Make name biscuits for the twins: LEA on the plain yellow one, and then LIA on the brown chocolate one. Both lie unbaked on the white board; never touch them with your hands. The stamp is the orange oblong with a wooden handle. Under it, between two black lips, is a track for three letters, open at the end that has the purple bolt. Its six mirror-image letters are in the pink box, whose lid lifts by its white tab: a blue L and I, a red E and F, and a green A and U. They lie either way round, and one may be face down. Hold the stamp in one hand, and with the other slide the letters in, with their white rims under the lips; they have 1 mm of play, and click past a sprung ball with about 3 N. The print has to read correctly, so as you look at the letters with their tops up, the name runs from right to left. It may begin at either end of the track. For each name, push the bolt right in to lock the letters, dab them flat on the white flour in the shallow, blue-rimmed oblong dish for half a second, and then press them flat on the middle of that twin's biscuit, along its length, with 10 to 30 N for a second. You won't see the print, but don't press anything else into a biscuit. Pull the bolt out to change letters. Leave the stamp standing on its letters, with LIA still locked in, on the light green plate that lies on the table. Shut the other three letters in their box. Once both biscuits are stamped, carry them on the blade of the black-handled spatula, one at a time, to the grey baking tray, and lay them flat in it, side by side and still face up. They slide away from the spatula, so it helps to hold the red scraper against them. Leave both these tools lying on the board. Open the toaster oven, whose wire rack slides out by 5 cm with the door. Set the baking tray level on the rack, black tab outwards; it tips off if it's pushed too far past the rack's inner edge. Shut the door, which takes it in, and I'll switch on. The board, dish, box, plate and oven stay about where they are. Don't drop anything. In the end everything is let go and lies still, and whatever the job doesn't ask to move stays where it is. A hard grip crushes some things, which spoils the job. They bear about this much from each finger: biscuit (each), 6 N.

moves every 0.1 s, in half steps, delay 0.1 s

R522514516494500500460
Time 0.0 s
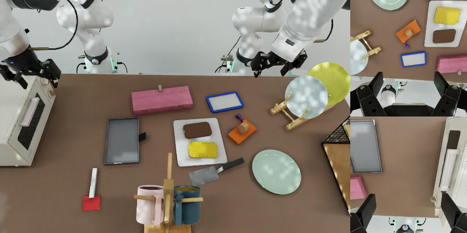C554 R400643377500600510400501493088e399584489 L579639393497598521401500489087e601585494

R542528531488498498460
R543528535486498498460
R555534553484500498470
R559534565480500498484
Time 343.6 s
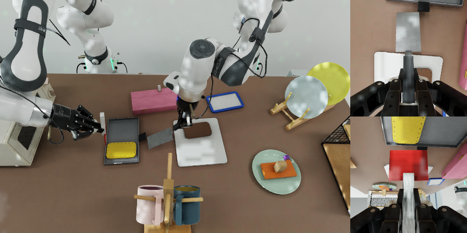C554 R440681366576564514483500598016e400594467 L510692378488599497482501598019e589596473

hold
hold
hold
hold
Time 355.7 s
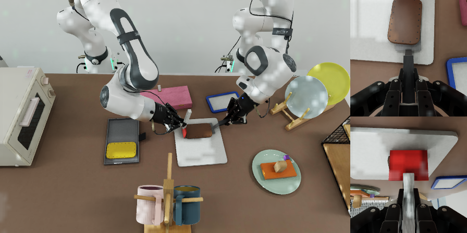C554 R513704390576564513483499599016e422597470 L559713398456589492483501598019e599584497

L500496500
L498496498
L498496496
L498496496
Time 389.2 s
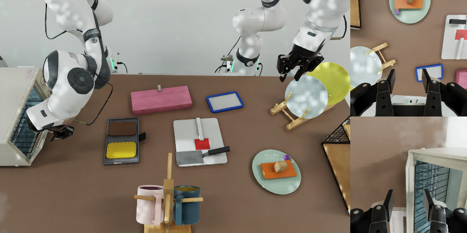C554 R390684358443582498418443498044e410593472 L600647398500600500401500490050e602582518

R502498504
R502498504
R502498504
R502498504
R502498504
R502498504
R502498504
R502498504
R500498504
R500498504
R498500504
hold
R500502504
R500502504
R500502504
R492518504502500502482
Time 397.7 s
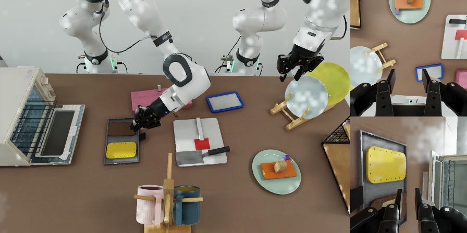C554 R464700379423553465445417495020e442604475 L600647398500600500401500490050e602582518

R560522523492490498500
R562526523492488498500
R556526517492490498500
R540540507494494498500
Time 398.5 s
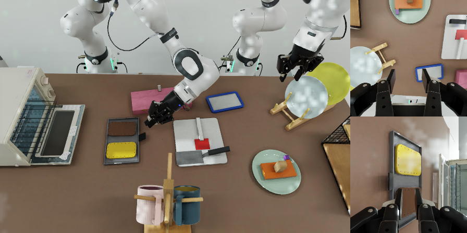C554 R476705386427552456444417494020e446606478 L600647398500600500401500490050e602582518

R510540486
R512536486
R512536486
R514536484
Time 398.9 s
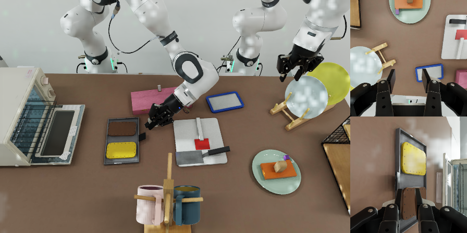C554 R476708387427552456444417494020e447607477 L600647398500600500401500490050e602582518

R512532484
R512526484
R512520484
R512516484
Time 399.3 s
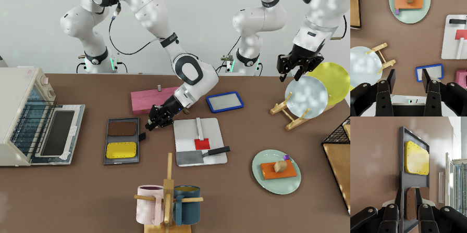C554 R476711387427552456444417494020e448608477 L600647398500600500401500490050e602582518

R512516484
R512514484
R508512486
R504508490
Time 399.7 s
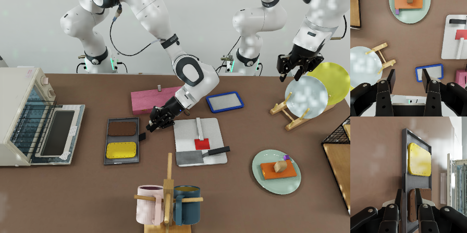C554 R477712386427552455444417494020e448609476 L600647398500600500401500490050e602582518

R502502494
hold
R498496502
R498496506
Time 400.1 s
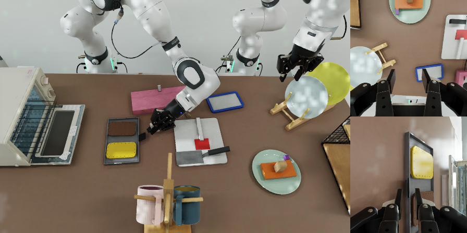C554 R478713384427552455444417495020e450611475 L600647398500600500401500490050e602582518

R498496506
R498496506
R498496506
R498496506
R498496506
R498496506
R496496506
R496498506
R496498506
R496500506
R494500506
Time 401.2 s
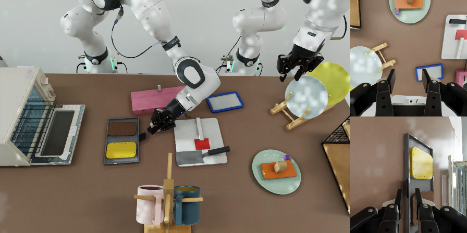C554 R478713384427552455444418495020e450611475 L600647398500600500401500490050e602582518

R496500506
R496500504
hold
hold
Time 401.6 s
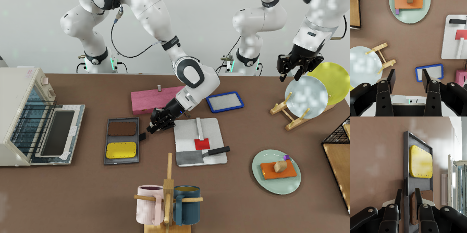C554 R477713385427552456444417495020e449611475 L600647398500600500401500490050e602582518

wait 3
R490510494
R484518488
R478524484
R482526484
R484526482
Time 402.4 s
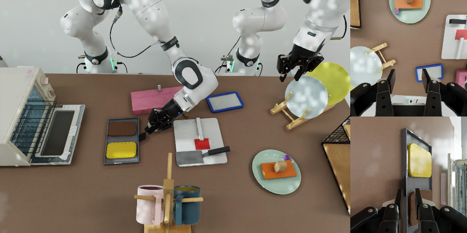C554 R475714384426552456445417495020e449610475 L600647398500600500401500490050e602582518

R488524482
R488524480
R488524478
R488524476
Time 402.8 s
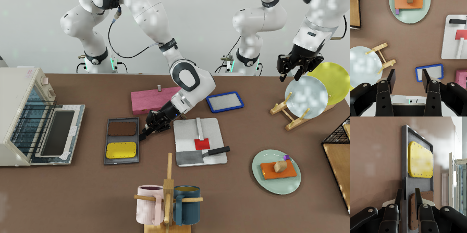C554 R472716384426552457445417494020e449610475 L600647398500600500401500490050e602582518

R492520478
R496518480
R500514482
R502512482
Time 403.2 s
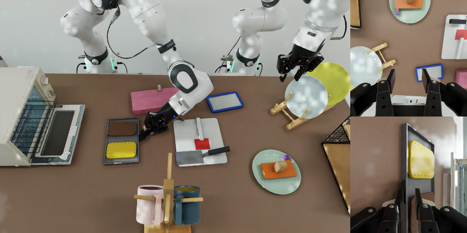C554 R471717383426552458444417494020e448610474 L600647398500600500401500490050e602582518

R504512482
R504512482
R502512484
R502510488
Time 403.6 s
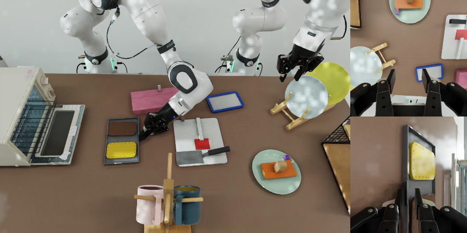C554 R471717382427553457444417494020e448611474 L600647398500600500401500490050e602582518

R504508494
R506504498
R506500500
R504498498
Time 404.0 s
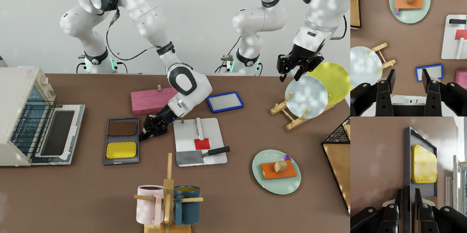C554 R471719381427552456444417494020e448611473 L600647398500600500401500490050e602582518

R502496498
R502496498
R502496498
hold
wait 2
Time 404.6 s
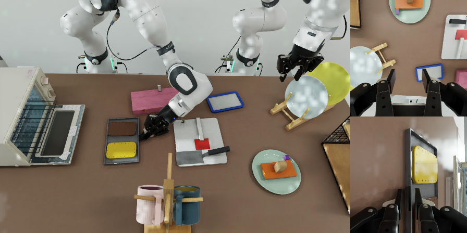C554 R471718381428553455443418495020e448611473 L600647398500600500401500490050e602582518

hold
hold
R498500502500500502480
R498500500500500502480
R498500500500500502482
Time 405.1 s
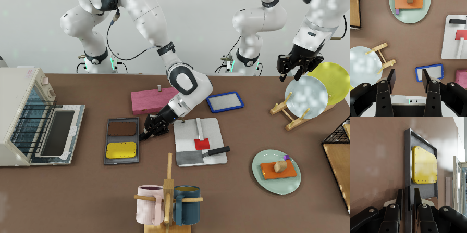C554 R471718381427552455444418495011e448611473 L600647398500600500401500490050e602582518

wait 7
R500478500500500502496
R500454500500500504496
R484428502500500506496
R470406504500500508496
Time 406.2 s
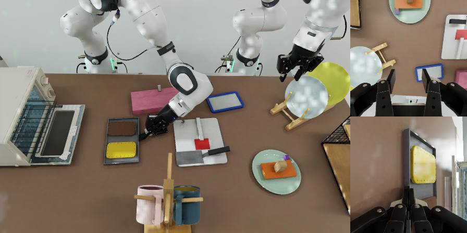C554 R471717381427551456445417496004e448611473 L600647398500600500401500490050e602582518

R442408507502500506496
R418418511
R410438513
R396450516
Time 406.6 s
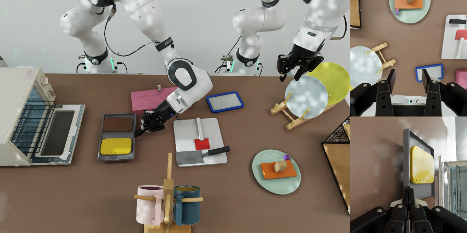C554 R466708380424549457447415497004e445607475 L600647398500600500401500490050e602582518

R392458518502498500496
R404464520
R400464520
R400462522502498496496
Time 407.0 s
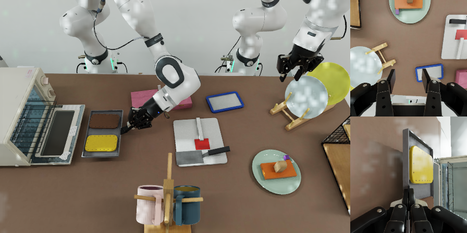C554 R451704380423547458449414497004e437600477 L600647398500600500401500490050e602582518

R406464520
R402464522
R400464522500498494496
R408466523
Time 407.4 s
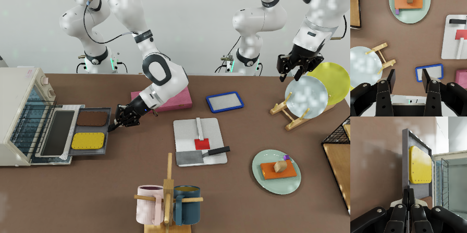C554 R439700381422547459449414498004e431595480 L600647398500600500401500490050e602582518

R404466524
R408468525500498494496
R414470525
R434476523
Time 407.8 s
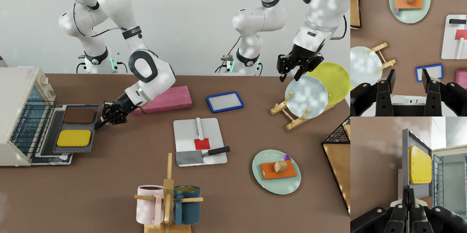C554 R427697382421547460449414499004e424591483 L600647398500600500401500490050e602582518

R444478521500498494496
R452480521
R456482519
R458484517502496494496
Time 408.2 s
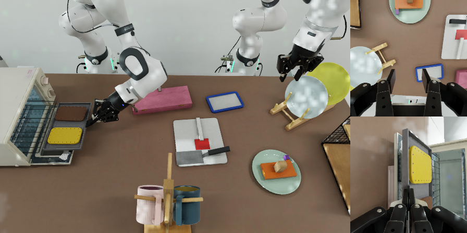C554 R420695382421547460449414499004e420589485 L600647398500600500401500490050e602582518

R462484517502496494496
R464484517502496494496
R466484517502496496496
R468484515502496496496
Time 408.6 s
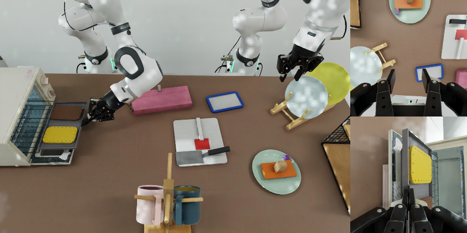C554 R417695383421547460449414499004e418588486 L600647398500600500401500490050e602582518

R470486516502496494496
R476488516502496494496
R480488516502496494496
R484488516502496494496
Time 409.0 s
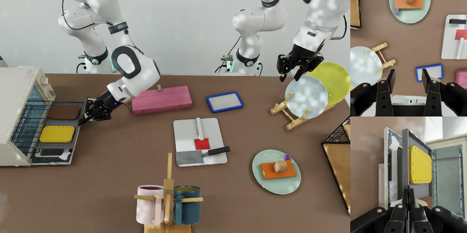C554 R414694383421547461449414500004e417587486 L600647398500600500401500490050e602582518

R488490514502496496496
R488490514502496496496
R488490514502496496496
R492490510
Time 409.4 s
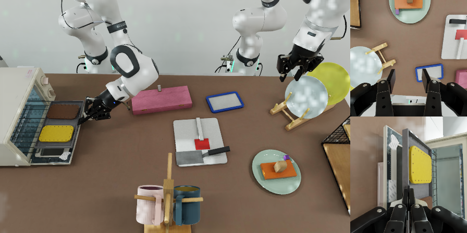C554 R413694384422548460449414499004e415587487 L600647398500600500401500490050e602582518

R496490506
R500494502
hold
R504502496
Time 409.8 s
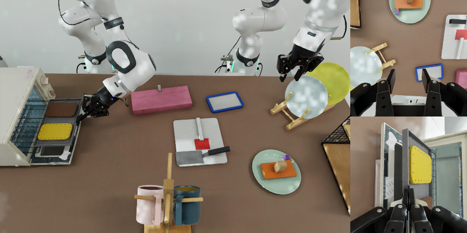C554 R412692385423549460447415498004e412585490 L600647398500600500401500490050e602582518

R504504496
R504504496
R504504496
R504504496
R504504496
R504504496
R504502494
R504500494
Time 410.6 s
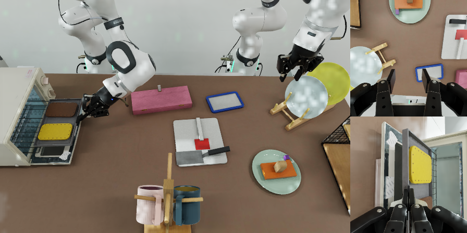C554 R412693385423549460447415497004e413586490 L600647398500600500401500490050e602582518

R504498494
R504496496
R502498498
hold
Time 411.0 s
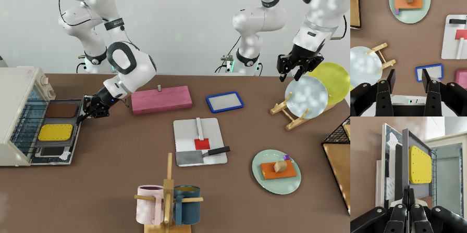C554 R413693385423549460447415497004e413586489 L600647398500600500401500490050e602582518

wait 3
R474500502
R448500501
R420502501
R398506504
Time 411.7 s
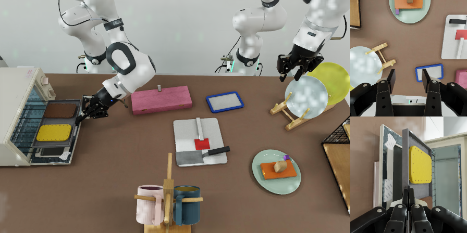C554 R410692384422548459449414498004e413586489 L600647398500600500401500490050e602582518

R390508508
R388506514500500492496
R392502518500500492496
R396500520500498492496
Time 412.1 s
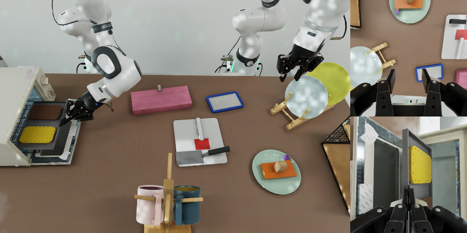C554 R395694381421546460451413498004e409585489 L600647398500600500401500490050e602582518

R402500522500498492496
R414502523500498490496
R428502523500498490496
R442506521500498492496
